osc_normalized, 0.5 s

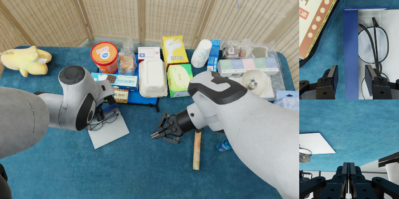R 394 -11 103, -38 76 -53, -90 -44 2, 1. L 476 237 42, 1 -1 -100, -84 -54 0, 34. Camera 241 9 840, 37 3 -93, 12 -99 2

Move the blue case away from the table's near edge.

[-0.009, 0.026, -0.128, 0.001, -0.004, -0.010, 1.00, -0.001, 0.001, -0.003, 0.000, 0.000, 0.000, 0.19]
